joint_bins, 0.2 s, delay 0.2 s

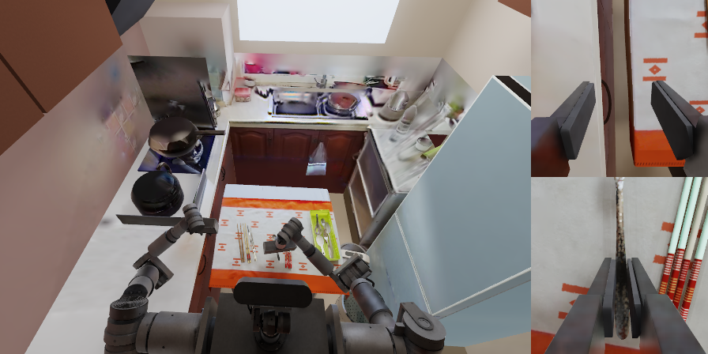R joints 148 -99 -136 -75 28 108 40, 449 -28 55, 25 5 -97, 19 -98 0, 7. L joints -125 -72 135 -120 -35 121 -59, 473 333 153, 18 1 -98, 0 -100 -1, 36. Camera -110 5 1261, 66 3 -75, 5 -100 0

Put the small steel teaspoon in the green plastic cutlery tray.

121 149 145 111 130 137 115 0 128 128 128 128 128 128 128 116
